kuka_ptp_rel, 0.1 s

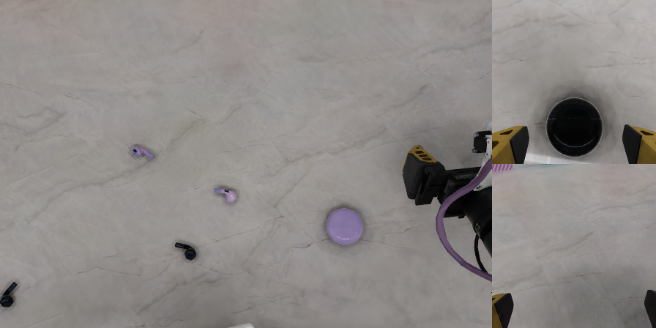R joints -1 89 23 37 -6 4, 381 -294 75, 87 9 -49, 4 -99 -11, 93. L joints -82 106 62 -47 -37 -90, 143 13 47, 58 9 -81, 13 -99 -2, 66. Camera 180 -3 780, 28 -3 -96, -10 -100 0

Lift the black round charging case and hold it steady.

L: PTP_REL {A1 -0.04, A2 0.88, A3 -0.19, A4 0.71, A5 -0.27, A6 -0.53}
L: GRIP(61.7)
